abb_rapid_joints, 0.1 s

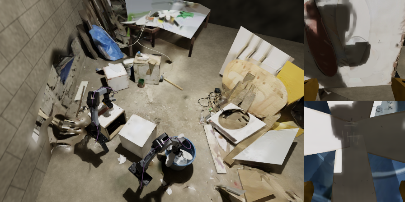R joints -17 129 74 -34 0 -26, 364 -388 307, 2 0 -100, 16 -99 1, 92. L joints 30 116 84 -65 -4 33, 292 465 430, -13 0 -99, -5 -100 1, 78. Camera -231 -598 1770, 51 41 -76, 63 -77 0
T_ROB_R: MoveAbsJ [-16.5,128.9,74.1,-34.3,-0.1,-25.8], vmax, fine, tool0;
T_ROB_R: g_MoveTo 92.4;
T_ROB_L: MoveAbsJ [30.3,115.5,84.3,-65.5,-3.8,33.1], vmax, fine, tool0;
T_ROB_L: g_MoveTo 77.9;

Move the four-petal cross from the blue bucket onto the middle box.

T_ROB_R: MoveAbsJ [-16.5,132.8,75.7,-34.7,-0.1,-25.8], vmax, fine, tool0;
T_ROB_R: g_MoveTo 93.0;
T_ROB_L: g_MoveTo 78.5;
